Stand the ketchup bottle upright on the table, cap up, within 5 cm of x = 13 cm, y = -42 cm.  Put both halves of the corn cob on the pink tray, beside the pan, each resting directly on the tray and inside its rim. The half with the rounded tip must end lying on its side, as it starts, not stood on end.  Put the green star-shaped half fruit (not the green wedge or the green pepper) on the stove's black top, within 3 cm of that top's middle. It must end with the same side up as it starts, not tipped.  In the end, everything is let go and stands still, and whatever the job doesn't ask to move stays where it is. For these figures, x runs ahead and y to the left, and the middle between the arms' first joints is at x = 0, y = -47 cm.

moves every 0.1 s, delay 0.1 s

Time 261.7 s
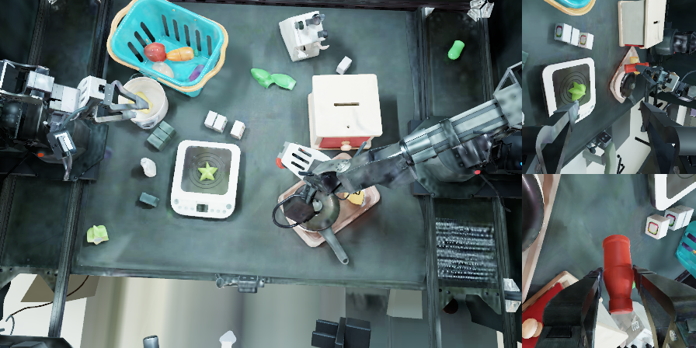C577 R516710311460585535418450528028 L442676322578562496562422496063

R481499519505494492500
R481500523505495492500
R478500526506492490500
R482499521504493492500
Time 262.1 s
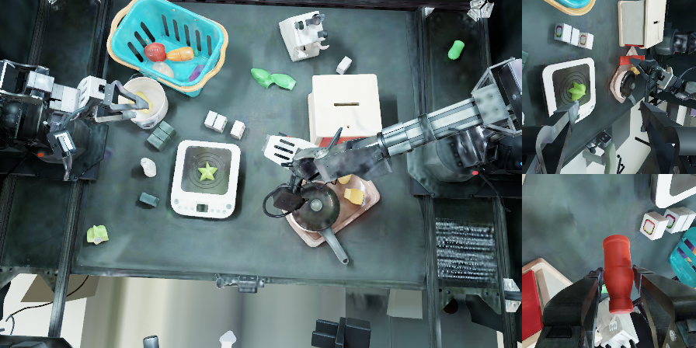C577 R511711319468587539410460516028 L442676322578562496562422496063

R481499525504494492500
R479500528505492490500
R481500524504493492500
R481500527504494492500
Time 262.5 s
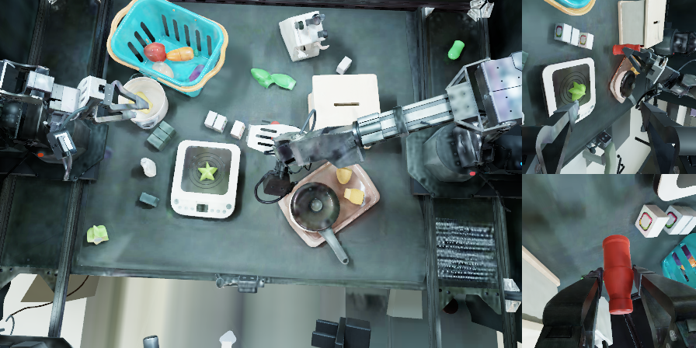C577 R505712329477588542404472505028 L442676322578562496562422496063

R478501529505492490500
R480500527504493492500
R480501529503493492500
R479501530503492491500
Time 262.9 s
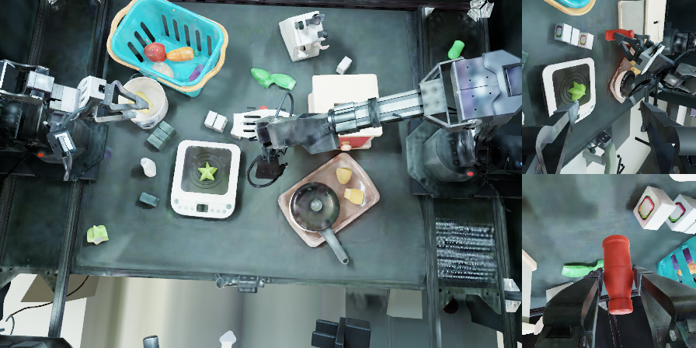C577 R500714338484588545401485494028 L442676322578562496562422496063

R479501531503493491500
R485498520502496495500
R487500515502497497500
R487502513501496497500
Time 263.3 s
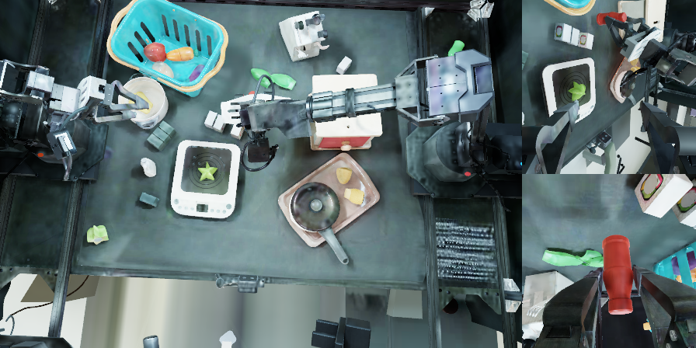C577 R495717348491588547401497488028 L442676322578562496562422496063

R487503514501496497500
R489501514501497498500
R490499512501497499500
R492496507
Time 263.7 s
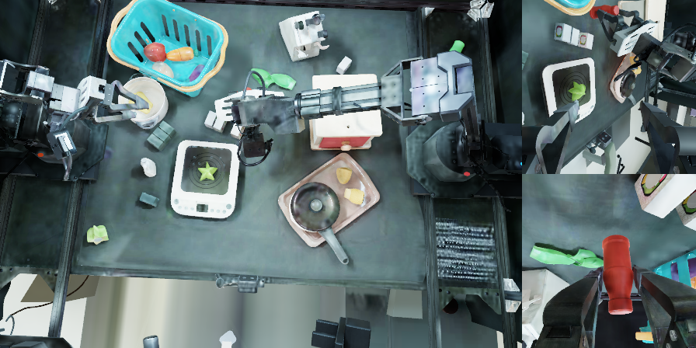C577 R492720351495588548401503484028 L442676322578562496562422496063

R494497504
R495499503
R494500502
R495502502
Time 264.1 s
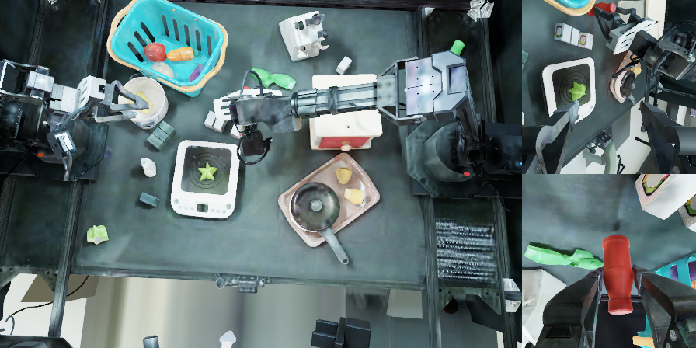C577 R492721352495587548402504482028 L442676322578562496562422496063

R496502503
R497499503
R498497502
R498496502
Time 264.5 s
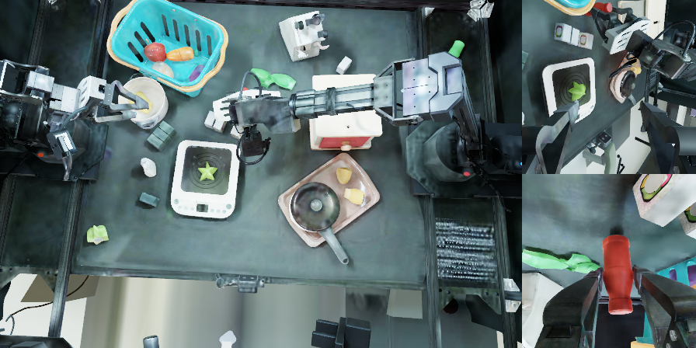C577 R491723353494587548402504482028 L442676322578562496562422496063

R498496502
R498496502
R498495502
R498495502
R498495502
R498495501
R499495501
R499495500
R499495500
R499495500
R499495500
R499496500
R499496500
R499495500
R499496500
R499496500
R499496500
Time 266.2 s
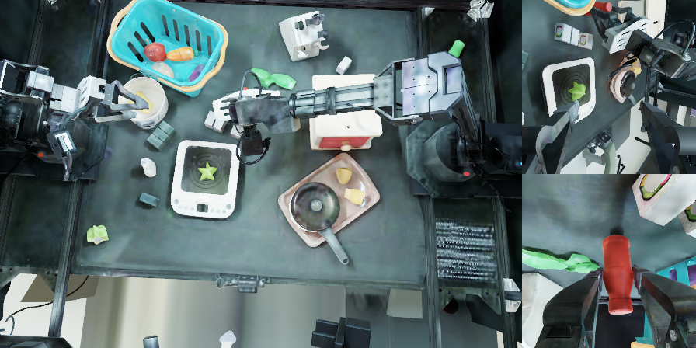C577 R491723353494587548402503482028 L442676322578562496562422496063

R500498500
hold
hold
hold
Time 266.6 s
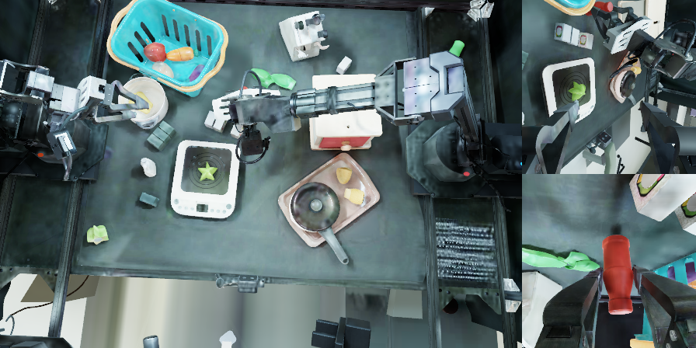C577 R490722353493587548402502482028 L442676322578562496562422496063

hold
R501504500
R500506500
R500506500
R501509500
R502512500
R502512500
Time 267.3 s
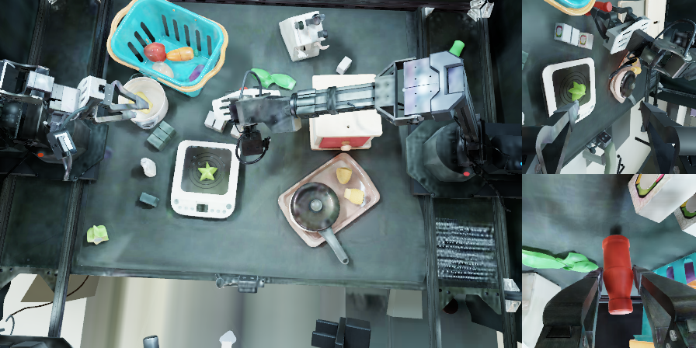C577 R490723353492587548402501481028 L442676322578562496562422496063

R501513500
R502516500
R502516500
R503517500
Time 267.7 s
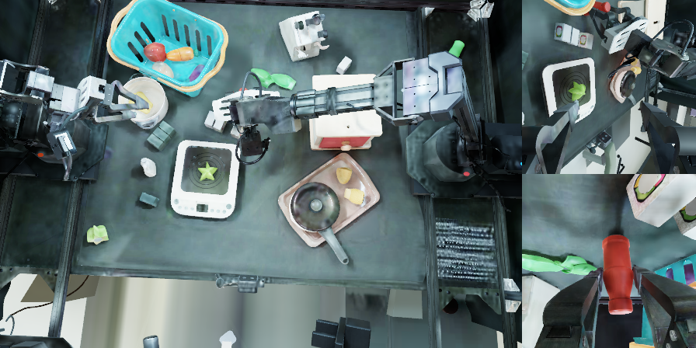C577 R490724353491587548402500481028 L442676322578562496562422496063

R503518500
R503517500
R502517500
R503518500
